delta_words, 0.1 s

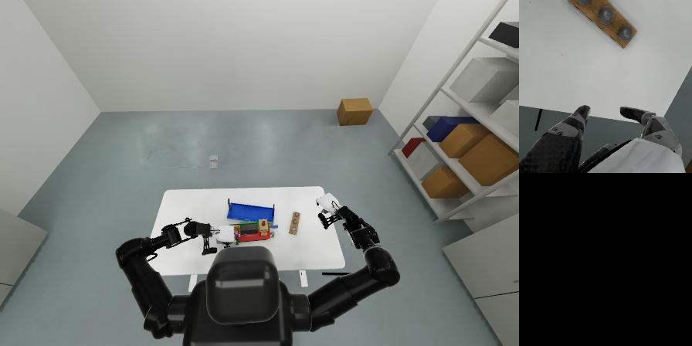R 348 953 533, -8 98 19, -35 -21 91, 31, tips -1 123 194, 0 173 211, -15 121 160, -37 126 155, -59 132 151. L -153 1052 371, -1 100 -9, 99 3 17, 20, tips 6 107 200, 7 162 213, 18 115 159, 40 119 155, 62 123 151. Camera 1141, 1 77 63, 100 -2 0

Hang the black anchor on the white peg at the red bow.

R right 0 open 6t500501500i500499500 L right 3 down 2 tipaway 1 cw 1 close 20i500500500
